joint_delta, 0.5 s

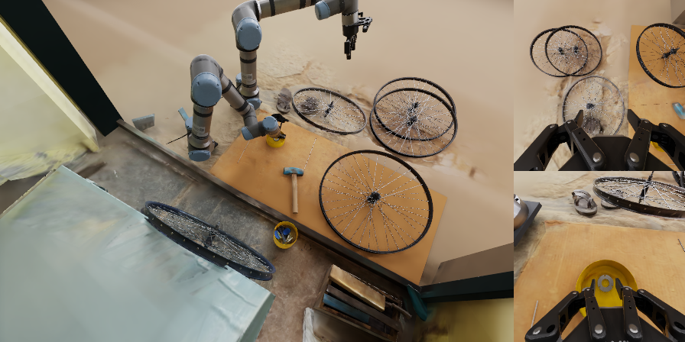R joints -43 -105 -136 -12 113 -52, 339 96 35, -10 46 -88, 98 22 0, 46. L joints -41 -90 -83 -81 78 37, 510 518 438, 34 6 -94, 17 -99 0, 87. Camera 808 -764 1251, -30 41 -86, 81 59 0

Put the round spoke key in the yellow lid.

R457674556253511455542 L500500500500500500501
